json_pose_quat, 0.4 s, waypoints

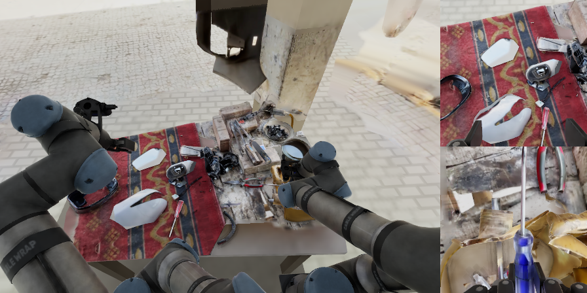R 417 -311 138, 17 6 -98, 98 -8 16, 22. L 374 335 474, 46 -1 -89, -1 -100 1, 87. Camera -73 33 1000, 65 -3 -76, -5 -100 0
{"right": {"position": [0.417, -0.311, 0.138], "rotation": [0.035, 0.731, 0.677, 0.084], "gripper": 0.022}, "left": {"position": [0.374, 0.335, 0.474], "rotation": [0.005, 0.971, -0.005, 0.237], "gripper": 0.087}}

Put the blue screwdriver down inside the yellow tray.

{"right": {"position": [0.429, -0.404, 0.103], "rotation": [0.044, 0.744, 0.658, 0.109], "gripper": 0.000}, "left": {"gripper": 0.088}}
